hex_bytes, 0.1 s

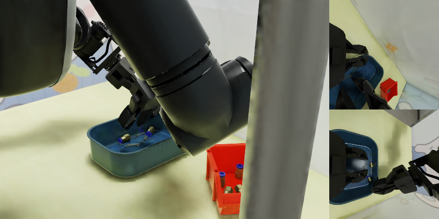R -76 437 877, -37 82 44, 75 -1 66, 36. L -12 439 974, 71 70 -12, -8 -8 -99, 6. Camera 498, 0 41 91, 100 0 0

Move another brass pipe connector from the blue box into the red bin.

7F67F887480A7F97FF9C1800800800800800800FC7
